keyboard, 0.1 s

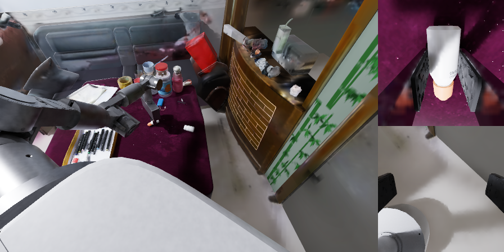R 511 818 26, 24 90 36, 81 1 -58, 94. L -232 851 778, 0 100 0, 54 1 -84, 26. Base. Head 34 49. Camera 870, -1 75 66, 100 1 0

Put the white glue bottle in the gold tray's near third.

L> a1 r6 x11
